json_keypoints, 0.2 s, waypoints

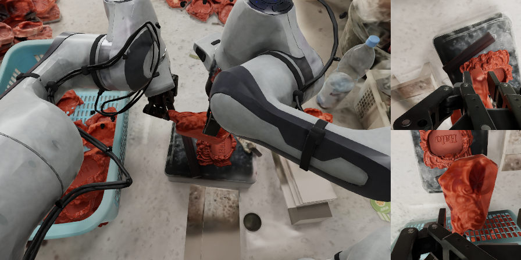R 422 -93 368, 10 17 -98, -92 40 -2, 88. L 496 1 311, -10 -11 -99, 76 -64 -1, 25. Camera 84 26 954, 47 -11 -88, -24 -97 0
{"right": {"points": [410.3, -113.1, 486.1, 471.5, -114.2, 369.7, 372.7, -71.3, 367.2]}, "left": {"points": [508.5, 14.4, 429.4, 513.5, -13.5, 310.6, 479.1, 15.5, 310.9]}}

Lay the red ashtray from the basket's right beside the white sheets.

{"right": {"points": [421.1, -104.7, 482.9, 480.7, -101.5, 365.7, 380.3, -61.6, 365.5]}, "left": {"points": [506.0, 15.8, 434.4, 502.8, -3.7, 315.6, 487.4, 9.1, 315.6]}}
